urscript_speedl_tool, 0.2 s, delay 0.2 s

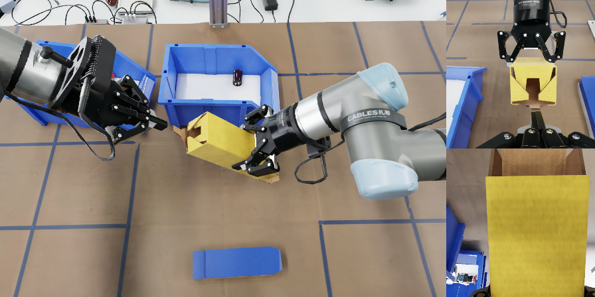R 28 580 276, -70 71 -1, 2 0 -100, 68. L -113 460 273, 71 70 2, 3 0 -100, 1. Camera 771, 0 90 44, 100 0 0

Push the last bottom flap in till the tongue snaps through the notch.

speedl(in_tool([0.000, 0.000, 0.000, 0.00, 0.00, 0.00]), a=5) # right
rq_move(111) # right
speedl(in_tool([-0.001, 0.001, 0.050, 0.00, 0.00, 0.00]), a=5) # left
rq_move(250) # left
